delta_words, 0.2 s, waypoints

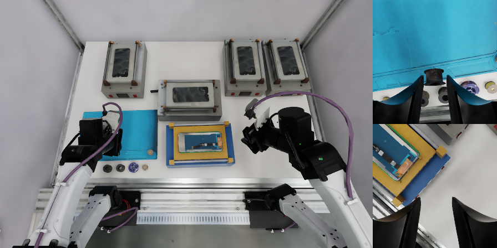R 209 650 194, -49 71 51, 72 0 70, 45. L -281 766 184, 5 88 47, 99 3 -17, 30. Camera 844, 0 94 34, 100 0 0

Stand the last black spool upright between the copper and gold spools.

R right 0 tipaway 0 open 1 L left 20 up 5 near 30 tipnear 16 cw 19 tipleft 4 close 30
